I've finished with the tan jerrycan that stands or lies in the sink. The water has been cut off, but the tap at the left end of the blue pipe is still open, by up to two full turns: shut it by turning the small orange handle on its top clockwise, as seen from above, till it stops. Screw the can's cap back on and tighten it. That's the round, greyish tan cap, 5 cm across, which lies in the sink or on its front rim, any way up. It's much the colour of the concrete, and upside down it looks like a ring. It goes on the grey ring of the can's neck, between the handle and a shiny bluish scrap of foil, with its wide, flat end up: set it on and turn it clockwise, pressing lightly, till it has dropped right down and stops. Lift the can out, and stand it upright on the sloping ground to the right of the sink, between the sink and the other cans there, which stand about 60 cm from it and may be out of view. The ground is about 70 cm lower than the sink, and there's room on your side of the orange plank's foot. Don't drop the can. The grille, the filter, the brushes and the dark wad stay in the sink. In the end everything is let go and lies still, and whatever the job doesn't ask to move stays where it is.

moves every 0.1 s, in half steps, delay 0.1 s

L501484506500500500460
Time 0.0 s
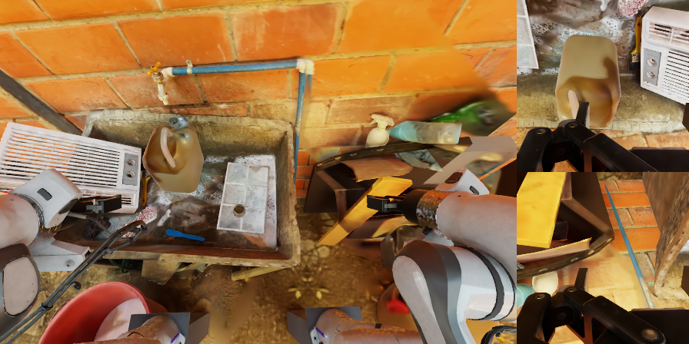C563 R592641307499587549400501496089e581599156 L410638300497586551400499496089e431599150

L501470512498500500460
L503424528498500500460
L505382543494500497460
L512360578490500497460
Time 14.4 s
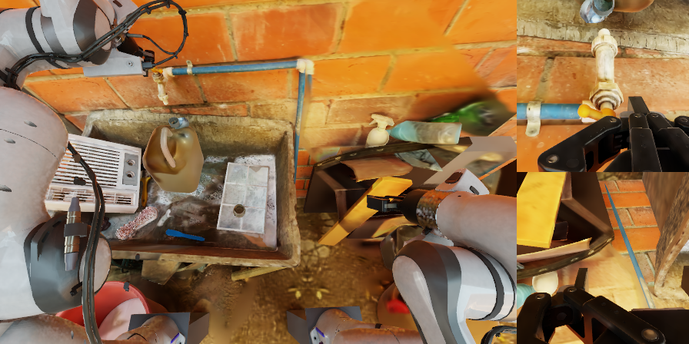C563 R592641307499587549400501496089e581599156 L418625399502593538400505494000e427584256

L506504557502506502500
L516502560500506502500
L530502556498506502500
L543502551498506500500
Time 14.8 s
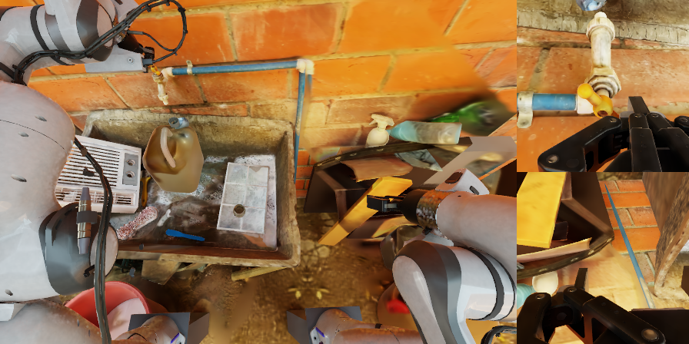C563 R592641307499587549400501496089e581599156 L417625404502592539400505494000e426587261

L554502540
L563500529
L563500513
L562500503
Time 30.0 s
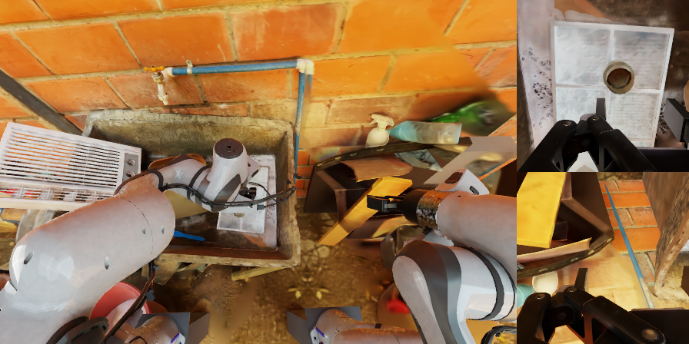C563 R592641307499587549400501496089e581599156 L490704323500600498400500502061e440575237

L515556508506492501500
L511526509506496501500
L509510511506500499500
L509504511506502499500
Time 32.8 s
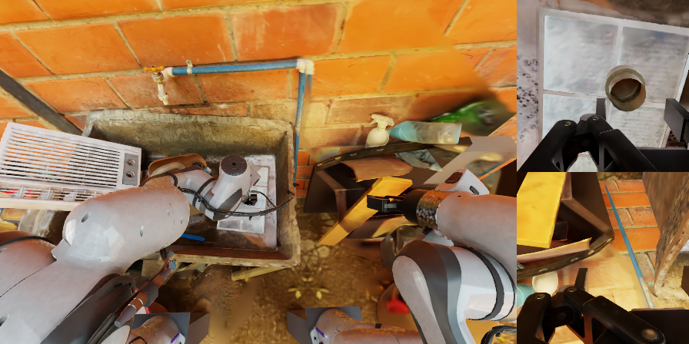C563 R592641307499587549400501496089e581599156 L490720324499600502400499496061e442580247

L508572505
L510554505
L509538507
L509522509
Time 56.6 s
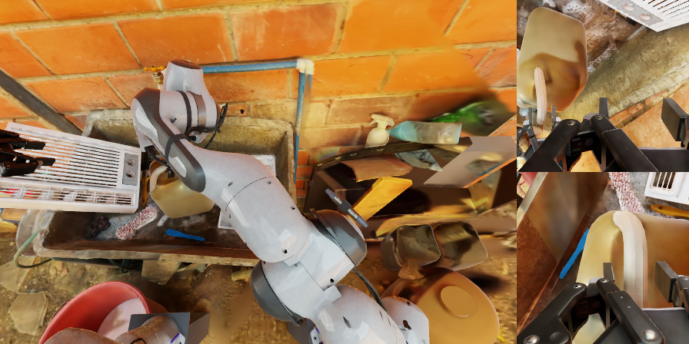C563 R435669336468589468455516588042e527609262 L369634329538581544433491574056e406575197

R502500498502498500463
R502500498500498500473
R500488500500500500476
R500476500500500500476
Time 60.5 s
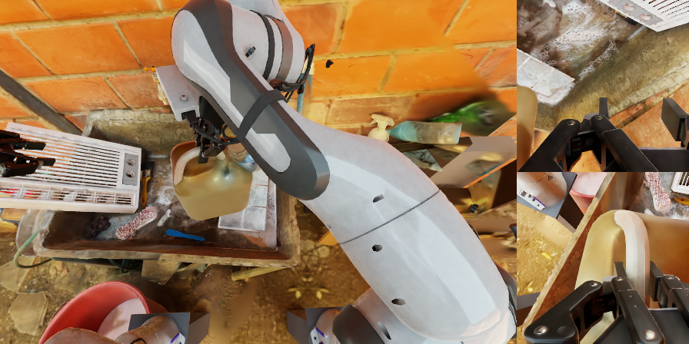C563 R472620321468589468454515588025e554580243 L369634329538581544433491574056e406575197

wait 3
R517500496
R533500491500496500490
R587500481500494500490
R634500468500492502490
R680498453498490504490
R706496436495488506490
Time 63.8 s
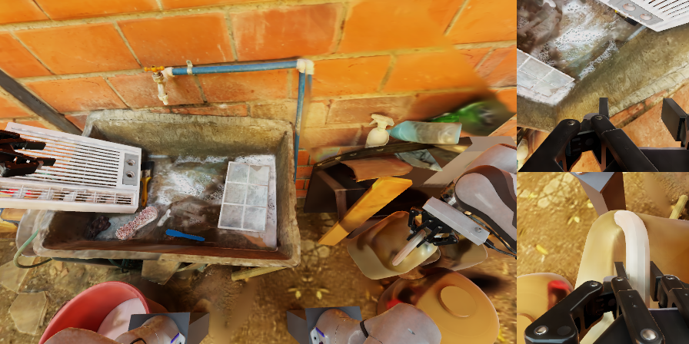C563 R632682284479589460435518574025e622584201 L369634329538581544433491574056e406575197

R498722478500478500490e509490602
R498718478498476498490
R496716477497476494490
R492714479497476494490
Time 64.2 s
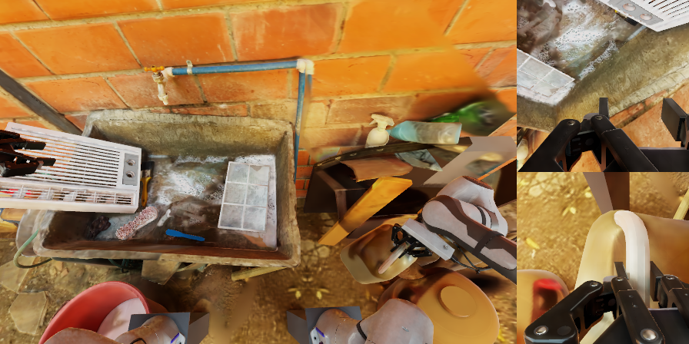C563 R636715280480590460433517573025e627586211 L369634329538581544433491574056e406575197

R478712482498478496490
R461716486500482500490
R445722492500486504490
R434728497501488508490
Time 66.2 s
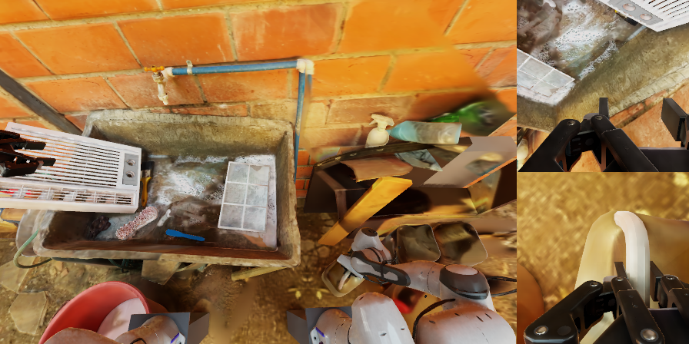C563 R640838269497588453433533566025e654677242 L369634329538581544433491574056e406575197

R418550515505484513490
R416540515505484513490
R414538515507484513490
R414538515506484515490
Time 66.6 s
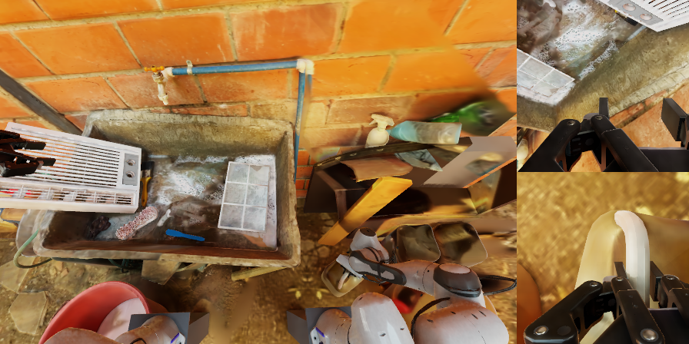C563 R641841269498588453432534566025e653680242 L369634329538581544433491574056e406575197

R414538513506484515490
R414538513506484515490
R414538513506484515490
R412538513506484515490
R412538515506484515490
R412538513506484515490
R412538513506484515490
R412538515506484515490
R412538513506484515490
R412538513506484515490
R412538513506484515490
R500500500500500500490
hold
R496500502
R469506505502494504490
R449510507501492506490
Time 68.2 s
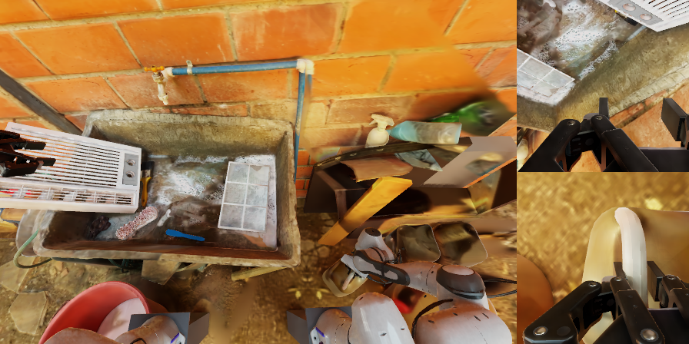C563 R648839268499588452436536567026e654679242 L369634329538581544433491574056e406575197

R445512508501492506490
R447512506501492506490
R457510505503494506490
R474508503
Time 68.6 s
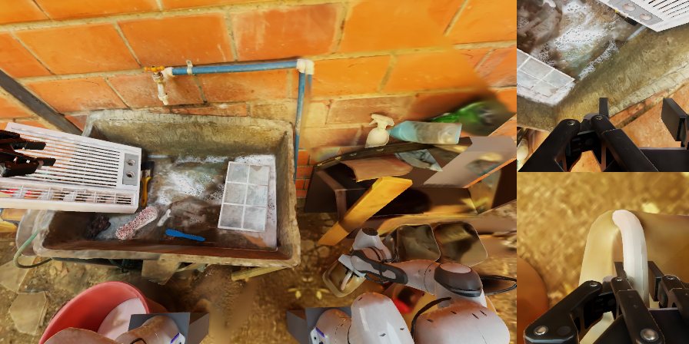C563 R643840269499587451433536565025e653680243 L369634329538581544433491574056e406575197

R487504505
R490504503
R490504501
R490504501
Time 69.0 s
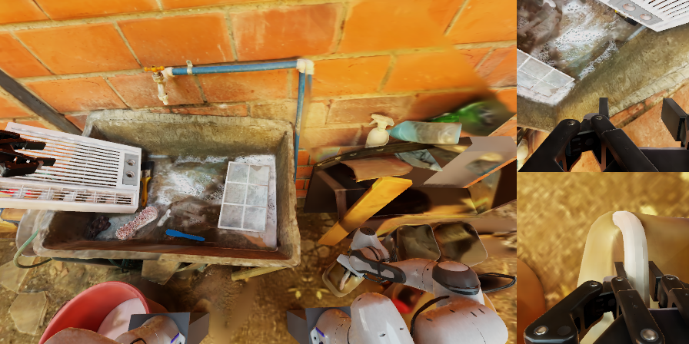C563 R642840269499587451432535565025e653680244 L369634329538581544433491574056e406575197

R492504501
R494504499
R494504497506502505490
R501506490508500505490
R506506485511500507490
R511508477513500509490
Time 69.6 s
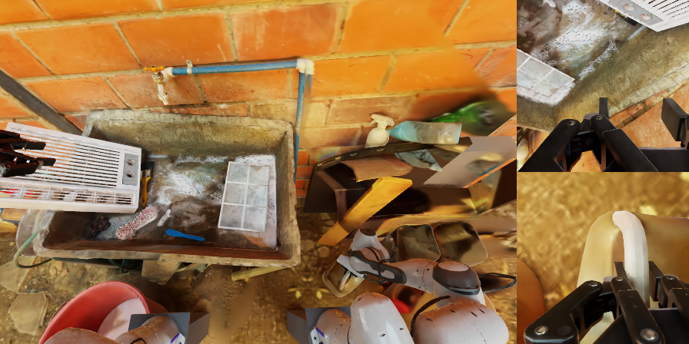C563 R642841268499588452432535565025e653680243 L369634329538581544433491574056e406575197

R515508473515500512490
R513512475513500511490
R510516479511500511490
R503518486509500509490e505518454
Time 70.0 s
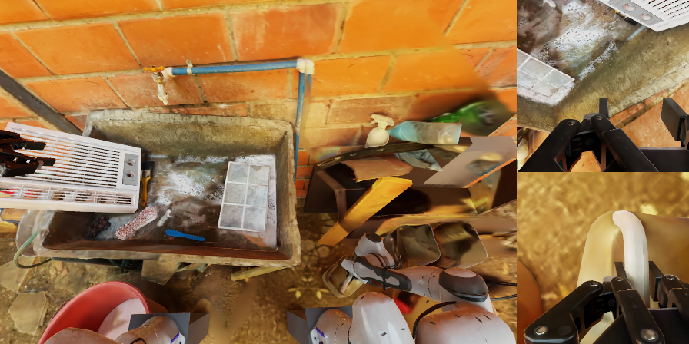C563 R645841265496590456431529566025e655678239 L369634329538581544433491574056e406575197

R499518492506500505490e500522464
R497518494504500504490
R494518495
R494518495
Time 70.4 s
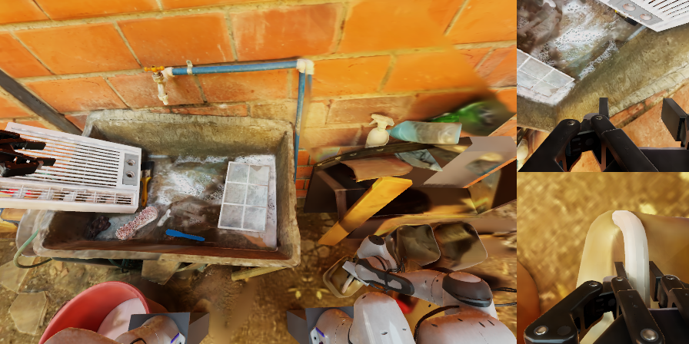C563 R646841264495591458430527566025e656678236 L369634329538581544433491574056e406575197

R494518495
R494518495
R494518495
R494518495
R494518495
R494518495
R494518495
R494518495
R494518495
R494518495
R494512499504502502531
R492504501504502502531
R492504501504502502531
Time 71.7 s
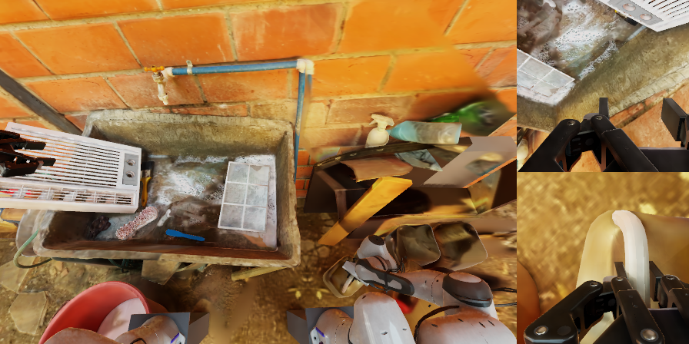C563 R646841264495591459430526566029e656678236 L369634329538581544433491574056e406575197

R496500502502502502522
R502498502502502500513
R506496503
R507488507
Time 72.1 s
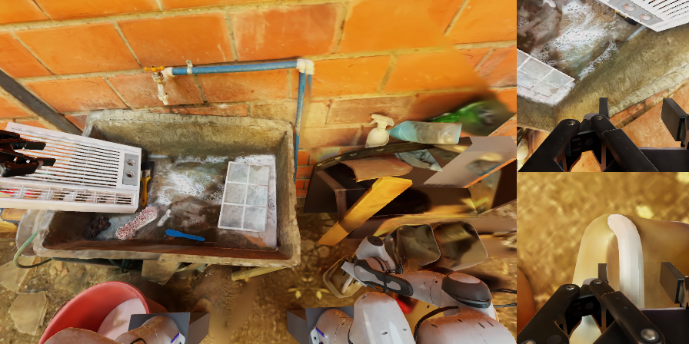C563 R644842264495591459429525566055e656679235 L369634329538581544433491574056e406575197

R507482509
R506462517
R508442521
R514416524e522440482
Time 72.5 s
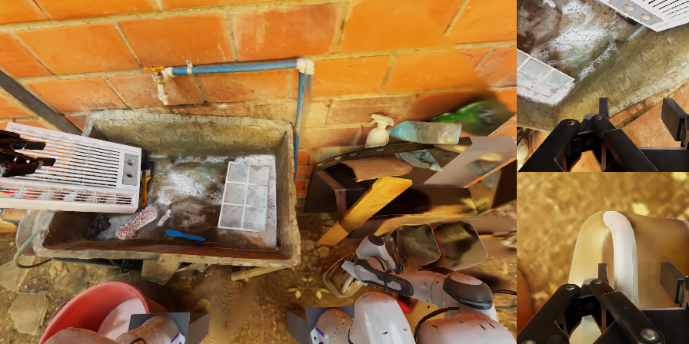C563 R644841267494592461430524567055e656678235 L369634329538581544433491574056e406575197

R520394522e524422480
R527370513
R532354501494502499500
R535342490492502499500
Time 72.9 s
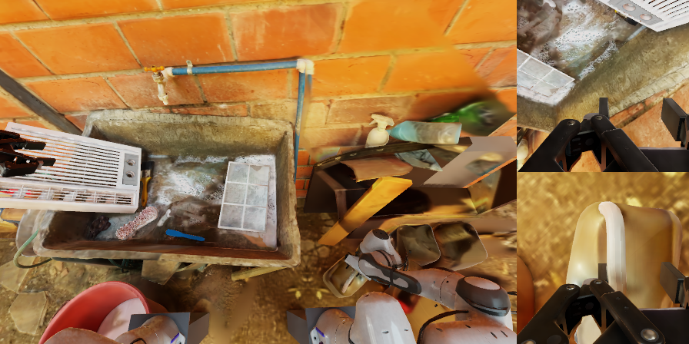C563 R646830273494593463430523567055e659671233 L369634329538581544433491574056e406575197

R536334480492502501500
R533338475492500501500e514372445
R531344473492498503500e508378443
R519374472492496503500
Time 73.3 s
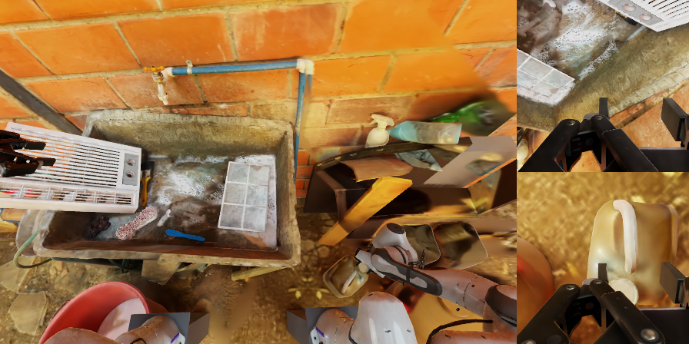C563 R652810275495593463432524569055e661656228 L369634329538581544433491574056e406575197

R511402471492496503500
R503436472492496503500
R496460477492496503500
R496474481493496505500
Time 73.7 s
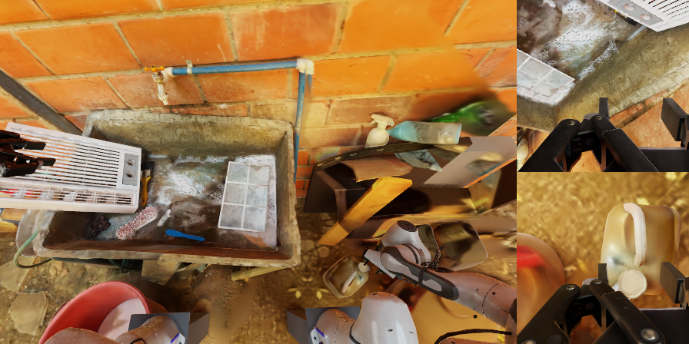C563 R655798274495593463432524569055e662646223 L369634329538581544433491574056e406575197

R496478483493496505500
R498480484493498505500
R500480484494498503500
R501482486494498503500
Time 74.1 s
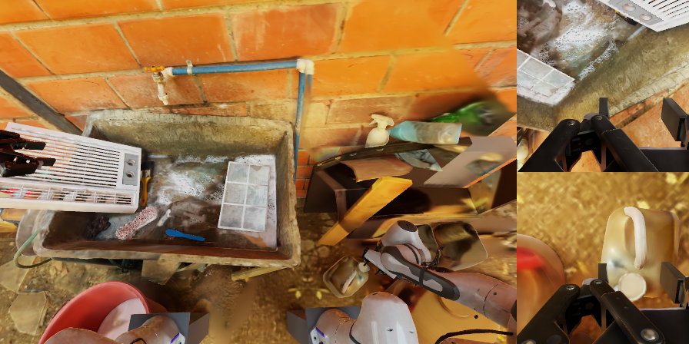C563 R654798273494592462431524568055e662645223 L369634329538581544433491574056e406575197

R501486490
R501490494
R500496498
hold
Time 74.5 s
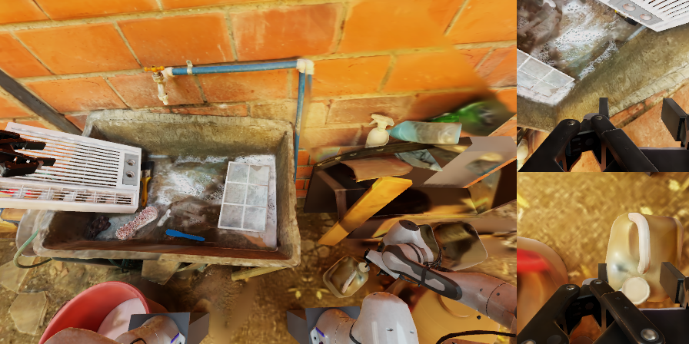C563 R654795271494591459430525567055e662644222 L369634329538581544433491574056e406575197

hold
hold
hold
hold
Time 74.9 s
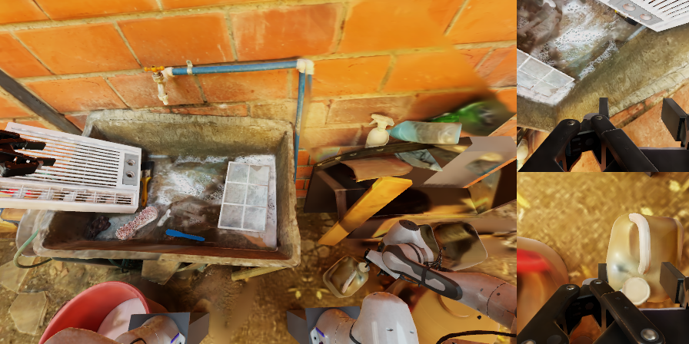C563 R654795271494591459430525567055e662643222 L369634329538581544433491574056e406575197

hold
hold
hold
hold
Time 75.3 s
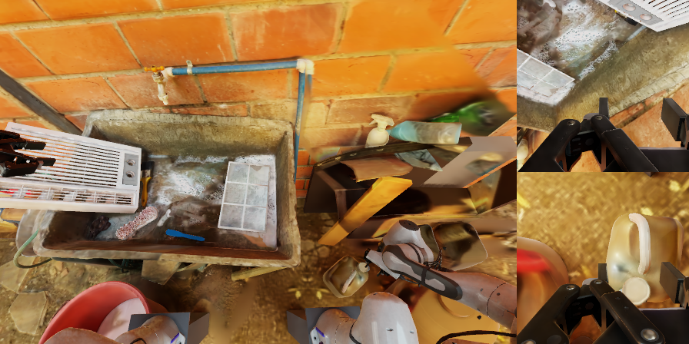C563 R654795271494591459430525567055e662643222 L369634329538581544433491574056e406575197

hold
hold
hold
hold
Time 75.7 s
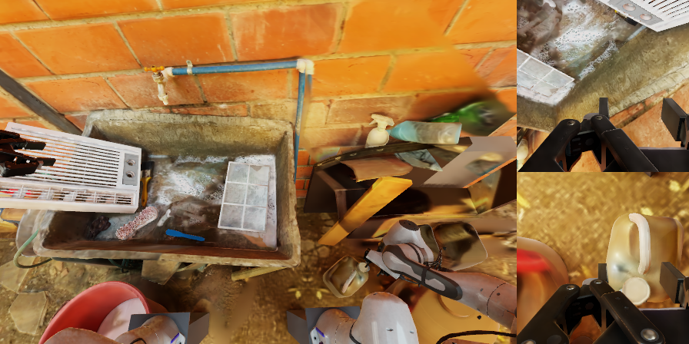C563 R654795271494591459430525567055e662643222 L369634329538581544433491574056e406575197

done
